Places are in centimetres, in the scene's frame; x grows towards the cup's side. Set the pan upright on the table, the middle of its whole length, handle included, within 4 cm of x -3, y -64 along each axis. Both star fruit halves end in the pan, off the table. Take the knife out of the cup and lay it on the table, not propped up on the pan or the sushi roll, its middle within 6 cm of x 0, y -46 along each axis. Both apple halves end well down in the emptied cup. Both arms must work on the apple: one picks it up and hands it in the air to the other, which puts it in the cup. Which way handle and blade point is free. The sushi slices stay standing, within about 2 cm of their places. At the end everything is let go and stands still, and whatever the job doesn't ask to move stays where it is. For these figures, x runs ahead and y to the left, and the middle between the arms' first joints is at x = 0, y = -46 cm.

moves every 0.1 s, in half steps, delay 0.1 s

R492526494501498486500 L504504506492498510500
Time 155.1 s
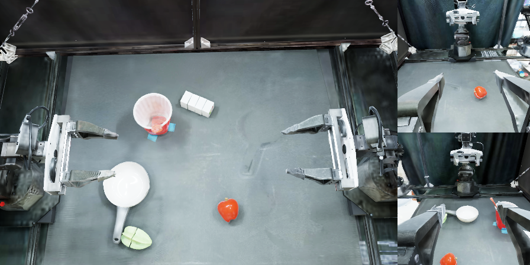C570 R538660296400498496496500600067 L461665295600503502503497400067

R487552485501494474500 L505510512483494517500
R481570479502492464500 L509508520475490523500
R477568473502490464500 L511500525471488525500
R483540479501494476500 L509496520477490517500
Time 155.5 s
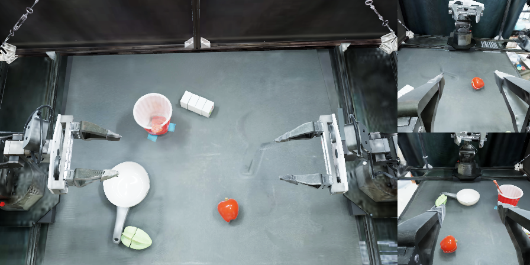C570 R536672295401516494494499600067 L461669296599516504506488401067

R483540479501494476500 L507496520477488517500
R479548475501492470500 L509496522475486519500
R483536479501494476500 L507494520481488513500
R481538479501494476500 L509494520481486515500
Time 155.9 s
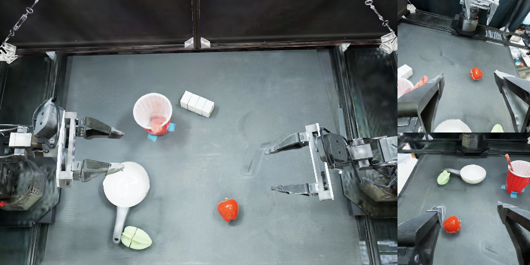C570 R534683292407535492491499600067 L462672299595530507515475404067

R479548477503494472500 L509494522477484517500
R481536479503494478500 L507492520483488513500
R481538477503494476500 L507492522483486515500
R477546475501494472500 L509496522477482517500
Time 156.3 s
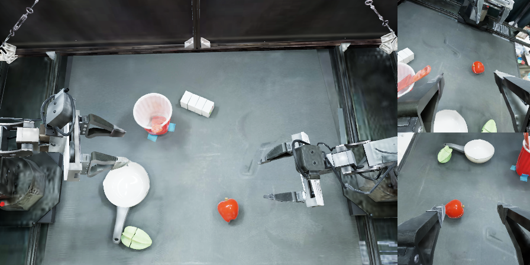C570 R532693289415551490488499599067 L463674302590542510526467409067

R481534477501494478500 L509494518481486513500
R479536477503494478500 L509494520483484513500
R475546475503494472500 L509494524477482517500
R479534477503494478500 L507492520483486513500
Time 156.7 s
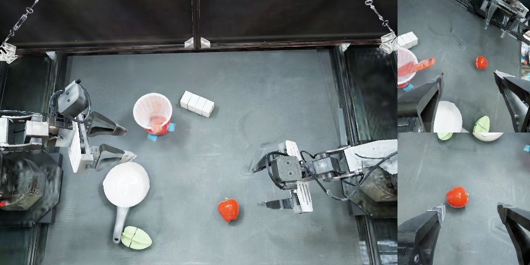C570 R529705286428568489484499599067 L465676304582556512540459418067

R481536479503494478500 L507494524481482513500
R477542477503494474500 L509496522477480517500
R477544475503496474500 L511498526473476521500
R479536475503496478500 L511500528471474523500
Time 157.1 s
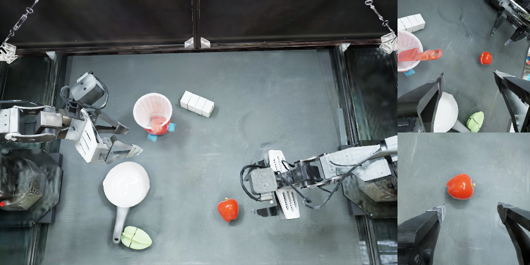C570 R527715284442581490481499598067 L466679307572568512554455429067

R481526479503496484500 L511500526471474521500
R483516483503496488500 L509502526473474521500
R483510485500498490500 L511500526473474521500
R483506485500498492500 L511502526473472521500
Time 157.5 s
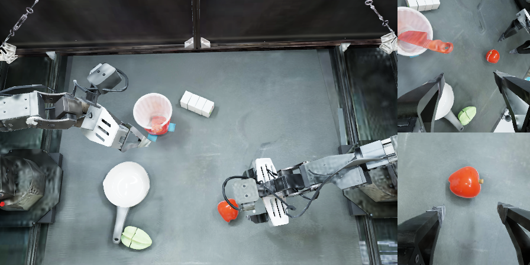C570 R525722282451587491480499598067 L467682310560580509569455444067

R487496487 L511502526473472521500
R488488489 L509502526473472521500
R488482489 L509504526473472523500
R490482490 L509502524475472521500
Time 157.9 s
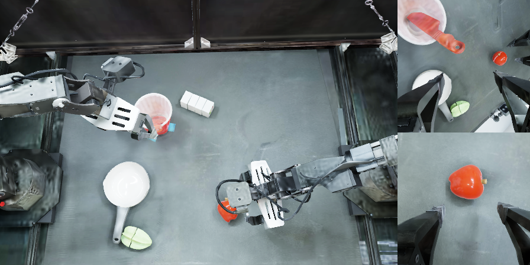C570 R525724281455589491479499598067 L468686314542591502586461466067

R490480492498498506500 L509502524475472521500
R490480492498498506500 L509504524475472521500
R492484494 L509504526477470521500
R494486496 L509504524477470521500
